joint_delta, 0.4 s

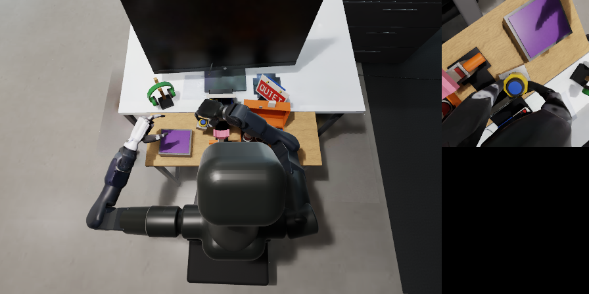R joints -61 -12 40 -3 -33 9 51, 415 111 174, -5 27 -96, 56 81 20, 33, tips 16 92 172, 17 141 186, 0 92 117, -19 97 119, -36 103 117. L joints -4 59 -7 -14 -9 -21 4, 379 264 236, 29 -92 -25, 78 7 63, 64, tips -5 81 166, -5 159 176, 10 97 113, 24 100 112, 41 104 109. Camera -16 19 1138, 31 1 -95, 0 -100 -1

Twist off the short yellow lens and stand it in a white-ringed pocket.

R546479456352462523485467t500500500i500499500 L435478476541411479373506t500500500i500500500l500500500
